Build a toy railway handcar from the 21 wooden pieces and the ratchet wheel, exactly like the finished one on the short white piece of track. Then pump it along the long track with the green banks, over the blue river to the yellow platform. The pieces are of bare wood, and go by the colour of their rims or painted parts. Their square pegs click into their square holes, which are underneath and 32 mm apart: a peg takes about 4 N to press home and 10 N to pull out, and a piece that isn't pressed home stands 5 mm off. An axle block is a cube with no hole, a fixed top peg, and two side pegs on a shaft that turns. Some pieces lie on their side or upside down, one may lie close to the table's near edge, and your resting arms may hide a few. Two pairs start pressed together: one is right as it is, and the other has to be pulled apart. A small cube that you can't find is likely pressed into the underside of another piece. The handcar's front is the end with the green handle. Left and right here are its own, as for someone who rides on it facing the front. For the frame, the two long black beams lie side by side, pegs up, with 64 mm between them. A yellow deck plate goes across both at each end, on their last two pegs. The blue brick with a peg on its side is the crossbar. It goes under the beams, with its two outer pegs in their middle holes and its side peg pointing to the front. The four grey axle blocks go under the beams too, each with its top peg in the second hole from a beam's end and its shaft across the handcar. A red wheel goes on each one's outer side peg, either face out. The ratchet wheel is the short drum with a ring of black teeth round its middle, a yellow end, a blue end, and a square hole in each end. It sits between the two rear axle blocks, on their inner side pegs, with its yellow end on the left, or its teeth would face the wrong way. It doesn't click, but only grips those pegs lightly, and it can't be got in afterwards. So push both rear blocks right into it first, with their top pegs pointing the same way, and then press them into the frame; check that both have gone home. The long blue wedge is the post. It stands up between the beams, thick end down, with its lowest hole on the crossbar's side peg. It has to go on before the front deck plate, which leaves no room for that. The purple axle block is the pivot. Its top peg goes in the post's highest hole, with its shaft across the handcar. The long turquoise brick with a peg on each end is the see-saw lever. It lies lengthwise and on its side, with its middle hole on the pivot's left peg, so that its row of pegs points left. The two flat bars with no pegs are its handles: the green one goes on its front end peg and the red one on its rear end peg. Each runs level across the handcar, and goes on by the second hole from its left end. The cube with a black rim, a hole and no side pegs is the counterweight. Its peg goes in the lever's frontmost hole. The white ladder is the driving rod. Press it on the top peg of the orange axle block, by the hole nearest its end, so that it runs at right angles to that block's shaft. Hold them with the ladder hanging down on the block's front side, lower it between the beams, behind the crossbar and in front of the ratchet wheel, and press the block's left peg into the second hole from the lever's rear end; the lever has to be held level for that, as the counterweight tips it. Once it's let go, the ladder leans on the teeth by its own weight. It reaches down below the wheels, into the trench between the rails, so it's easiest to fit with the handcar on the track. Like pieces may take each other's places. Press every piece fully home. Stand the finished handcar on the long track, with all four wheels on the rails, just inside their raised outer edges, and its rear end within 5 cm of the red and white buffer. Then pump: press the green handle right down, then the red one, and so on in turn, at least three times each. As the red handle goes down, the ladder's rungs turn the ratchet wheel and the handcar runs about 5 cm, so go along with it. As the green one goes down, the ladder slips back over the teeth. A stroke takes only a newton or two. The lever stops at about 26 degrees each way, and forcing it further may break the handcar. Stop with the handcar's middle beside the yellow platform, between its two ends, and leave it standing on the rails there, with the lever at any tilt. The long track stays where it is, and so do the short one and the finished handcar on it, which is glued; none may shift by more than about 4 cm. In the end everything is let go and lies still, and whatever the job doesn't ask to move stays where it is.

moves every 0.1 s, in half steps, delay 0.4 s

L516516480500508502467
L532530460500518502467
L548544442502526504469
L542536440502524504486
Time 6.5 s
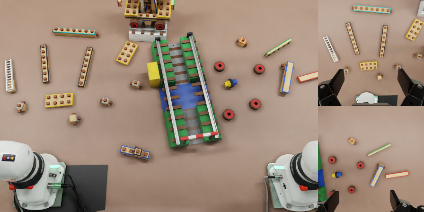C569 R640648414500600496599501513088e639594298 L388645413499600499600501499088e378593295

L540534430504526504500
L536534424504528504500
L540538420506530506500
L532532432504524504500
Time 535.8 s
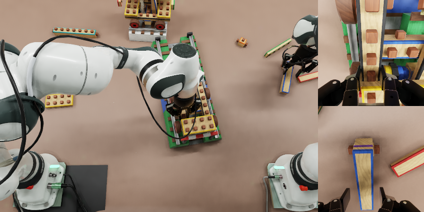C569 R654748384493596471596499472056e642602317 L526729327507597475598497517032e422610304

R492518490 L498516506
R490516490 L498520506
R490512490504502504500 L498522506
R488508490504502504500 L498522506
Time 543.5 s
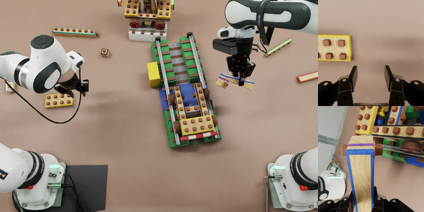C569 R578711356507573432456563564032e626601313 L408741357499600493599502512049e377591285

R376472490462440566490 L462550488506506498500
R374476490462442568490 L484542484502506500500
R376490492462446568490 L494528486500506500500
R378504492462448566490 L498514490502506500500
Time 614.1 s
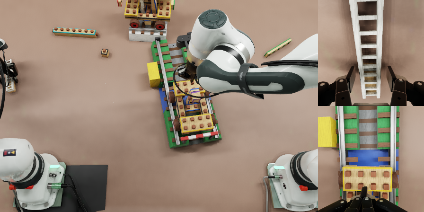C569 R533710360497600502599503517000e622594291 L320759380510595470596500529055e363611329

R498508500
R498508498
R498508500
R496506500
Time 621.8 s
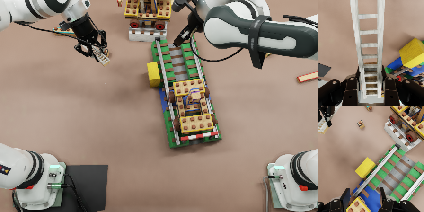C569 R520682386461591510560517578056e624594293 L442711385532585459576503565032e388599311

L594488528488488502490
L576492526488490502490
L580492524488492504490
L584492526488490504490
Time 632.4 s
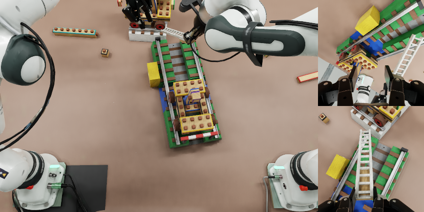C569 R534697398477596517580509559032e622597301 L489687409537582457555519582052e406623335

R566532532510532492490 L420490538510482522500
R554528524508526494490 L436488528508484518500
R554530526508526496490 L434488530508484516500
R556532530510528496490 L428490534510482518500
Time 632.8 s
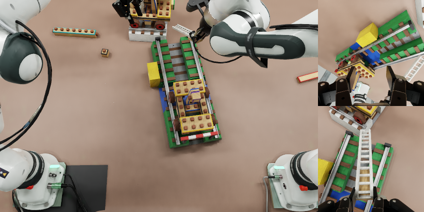C569 R542702402484596522588503548032e623597301 L478687415532587462550519585055e404622335

R562536536512532494490 L418494540512480520500
R550532528510524496490 L436494530510482516500
R548534528510524496490 L434494530512482516500
R550536530512526498490 L430494532512482516500
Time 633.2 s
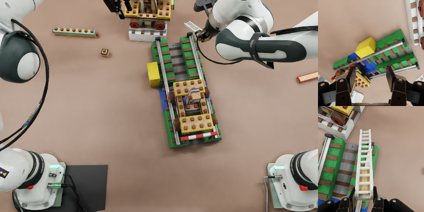C569 R551706406491596528593498536032e624597302 L468687421526591468543519588055e402620334

R558538534514530496490 L420494536514480518500
R546532526510524498490 L436494526512482514500
R546534526510524498490 L434498528512482514500
R548534528512526498490 L430504530512480514500
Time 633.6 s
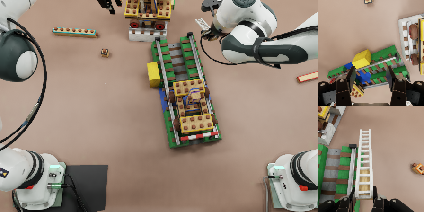C569 R559710411499594533597494522032e624597303 L458687427521594474536517592055e401619334

R556538534516530498490 L420510534514480516500
R542534524512522500490 L438506524512482512500
R544536524512522500490 L440520522510484512500
R546536528514524500490 L442532520510484510500
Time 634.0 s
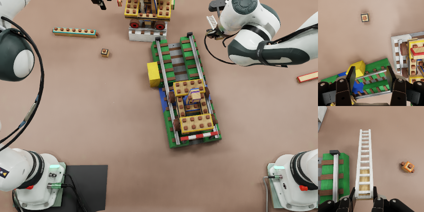C569 R568715416505592538599490509032e624598306 L447687434515597482528514595055e399618333

R556538532518528500490 L436546526512484512500
R542532524514522500490 L450538516510486508500
R542534524514522500490 L458548510506488506500
R546534528516524500490 L464558508506490506500
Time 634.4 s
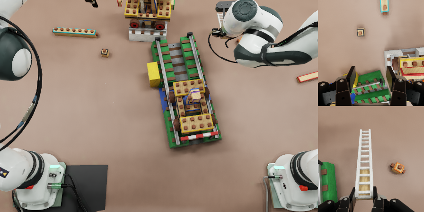C569 R576719420512589543599489495032e624599309 L437690440509599488521510597055e398617333

R552536534520526500490 L462570510506490506500
R540530530516520502490 L470558508506492504500
R540532532516520502490 L470564510504492504500
R544532538518522502490 L470572514504494504500
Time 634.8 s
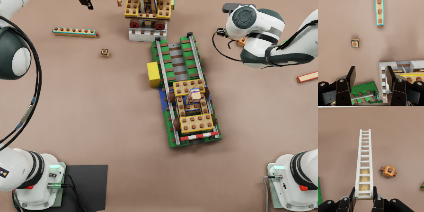C569 R585724424519586548598489482032e623601312 L430698444506600492517507598055e397617333

R552534544522526500490 L468582520504494504500
R538528538518520500490 L474570518504494504500
R540532540518520500490 L472574518504496504500
R542534544522520502490 L472576520506496504500
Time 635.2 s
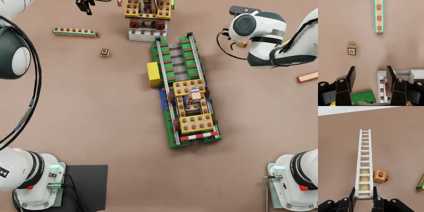C569 R593729427524582552595491470032e622603315 L426707445505600494514505599055e397617333

R552536548524522502490 L470584520506496504500
R540530540520518500490 L474566516
R524536532514512500490 L474570516
R506536526510506498490 L474570518504498502500
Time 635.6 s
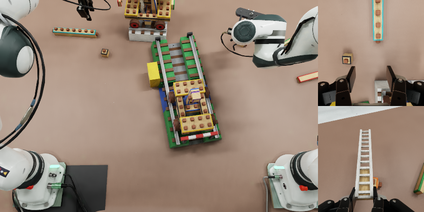C569 R601733431530578555591495458032e620605318 L422718447503600495512504599055e397620336

R500536522508504498490 L474570520
R498534520506502498490 L476566518
R500522518 L484548514
R500512518 L492538510
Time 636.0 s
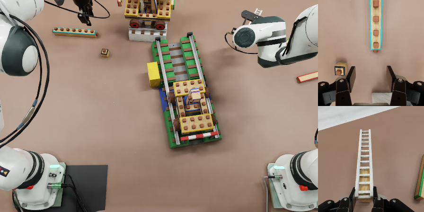C569 R608739434535574558586499450032e618609322 L418729449501600497510503599055e398623339

R498502516 L500532510504498498500
R498498514 L504528508
R498498512 L504528506
R498498512 L504526504
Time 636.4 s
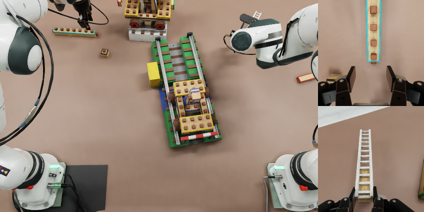C569 R608744435536573558586499449032e616611325 L414739450500600497510503599055e398627342

R498500510 L504526504
R498502508 L504524504
R498502504 L506524504
L506520504
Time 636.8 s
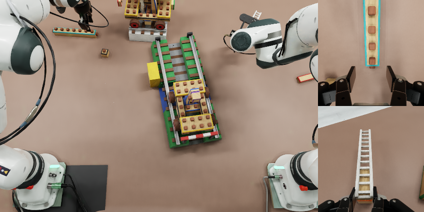C569 R608743436536572559586500449032e616612326 L414742451499600498510502600055e398629343

L506514504
L508508504
L508506504
L508504504
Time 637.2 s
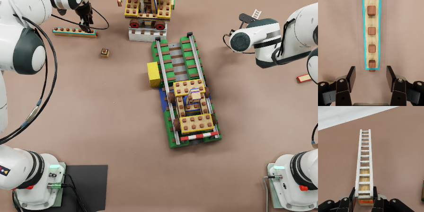C569 R608744437536571560586500449032e615612326 L413745451499600498510502600055e398630343

L506504502
L504504500
L504504498
hold
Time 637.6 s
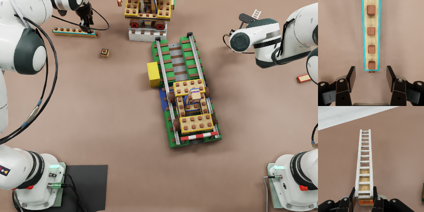C569 R608744437536571560586500449032e614613326 L413746451499600498509502600055e398631344

hold
hold
hold
hold
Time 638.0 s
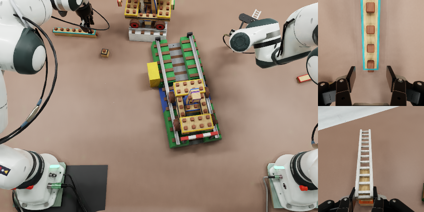C569 R608744437536571560586500449032e614613326 L414747452501600499509501600055e398631344

hold
R500504498 L498514500
R500510498502502500490 L498530500
R500510496 L498530500
R500512496 L498536500
R502514496502504498490 L500536502
R500514496 L500534502
R500514496 L500524502
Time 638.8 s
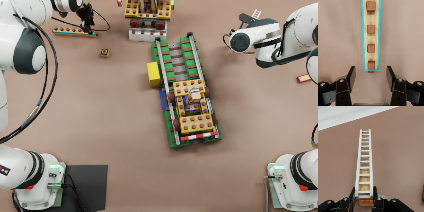C569 R608744437536571560586500449032e614613326 L414748451501600499509501600055e398631344

R500512496 L500520504
R502510498 L500518504
R502508498 L502518504
R504508500 L502514504
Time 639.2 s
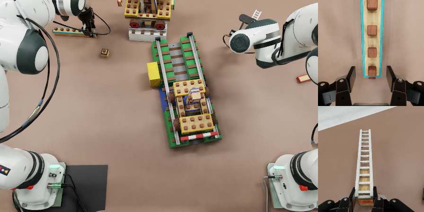C569 R608744437536571561585501448032e614613326 L414754451501600499509501600055e399633345

R504508500 L502514504
R502506500 L500514506
R500504500 L500514506
L500512506
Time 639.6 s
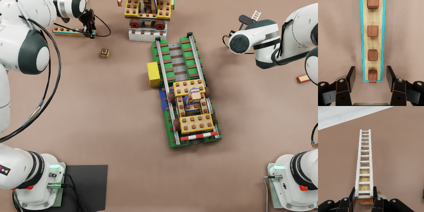C569 R607745437536571561585501448032e614613326 L414756451501600499509501600055e399634346

L500508506
R500498504 L502506506
L502504506
L502502506
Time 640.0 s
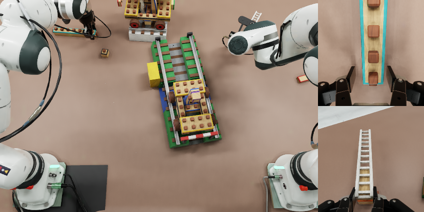C569 R608746436538570560585500447032e613614327 L414758451501600499509501600055e399635346

L502502506
L502500506
L502500506
L500500504
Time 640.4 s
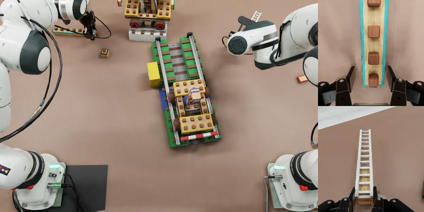C569 R608746436538570561585500447032e613614327 L414759451501600499509501600055e399636347

hold
hold
hold
hold
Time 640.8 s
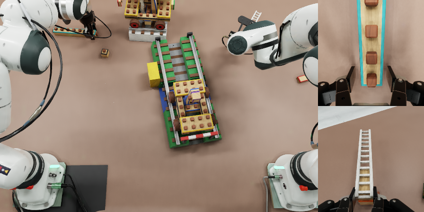C569 R608746436538570561585500447032e613614327 L414759451501600499509501600055e399636347

hold
L500498496500500500460
L500498496500500500460
L500498496500500500460
L500498496500500500463
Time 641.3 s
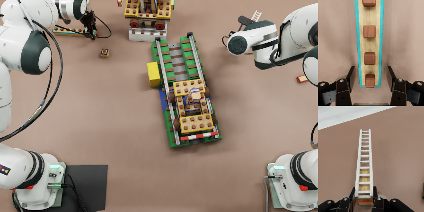C569 R608746436538570561585500447032e613614327 L414759452501600499509501600055e399636347

L500498496500500500467
L500498496500500500467
L500498496500500500467
hold
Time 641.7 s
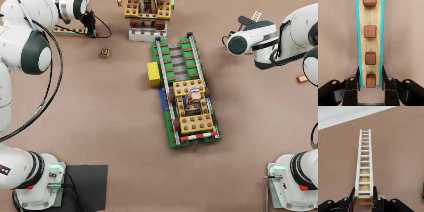C569 R608746436538570561585500447032e613614327 L414759452501600499509501600032e399636347

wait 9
R498502500
R498504500
R498506500
R498506500
R498508500
R498506500 L500500504
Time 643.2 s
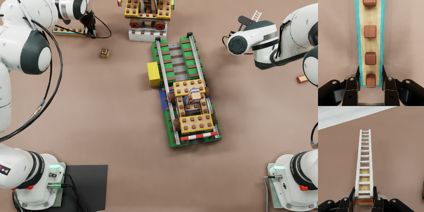C569 R608746437538570561585500447032e613614327 L414759451501600499509501600032e399636347

R498506500 L500500504
R498506502 L500500504
R498506502
R498506502
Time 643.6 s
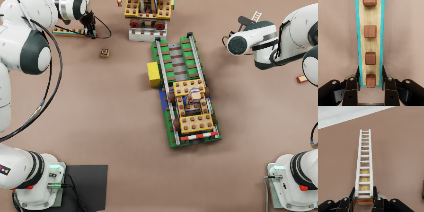C569 R608746436538570560585500447032e613614327 L414759451501600499509501600032e399636347

R498508502
R498508500
R496508500
R496508500
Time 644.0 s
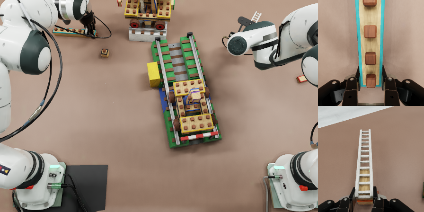C569 R608747436538570560585500447032e613614327 L414759451501600499509501600032e399636347

R496506502
R496504502
R496502502
hold
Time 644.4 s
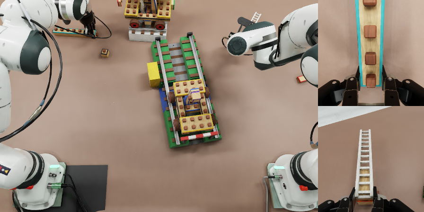C569 R608748436538570560585499447032e612615328 L414759451501600499509501600032e399636347

hold
R498506500
R498510498
R500518494
R500524492498500500490
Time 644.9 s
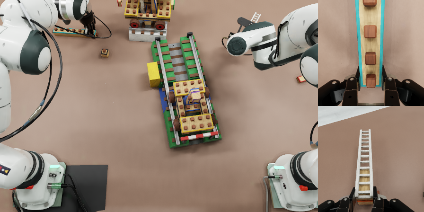C569 R608748436538570560585499447032e612615328 L414759451501600499509501600032e399636347

R502528488494500500490
R502532486492500498490
R502534484492500500490
R502534482492500502490
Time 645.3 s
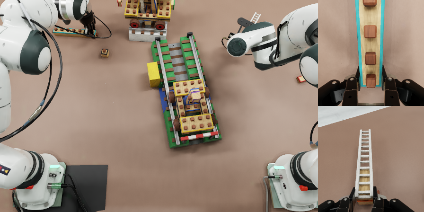C569 R608749436538570561585500447032e612615328 L414759451501600499509501600032e399636347

R504532484494500502490
R504532482496500502490
R502532482
R502532482498500500490
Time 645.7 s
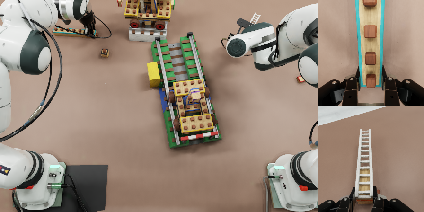C569 R608750436538570561585500447032e612616328 L414759451501600499509501600032e399636347

R502532482496500498490
R502532482494502498490
R502524486
R502516490496502500490
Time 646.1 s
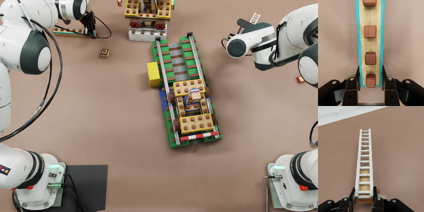C569 R608750436537570561585500448032e612616328 L414759451501600499509501600032e399636347

R500510494
R500504498498502502490
R500504498
R500504498
R500504496
R500504496
R500504496
R500504496
R500504496
R500504496
R500504496
R500504496
R500504496
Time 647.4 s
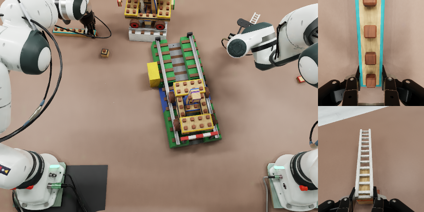C569 R608750437537570561585501448032e612616329 L414759451501600499509500600032e399636347

R500504496
R500504496
R498472498 L502474502
R498438498 L504448502
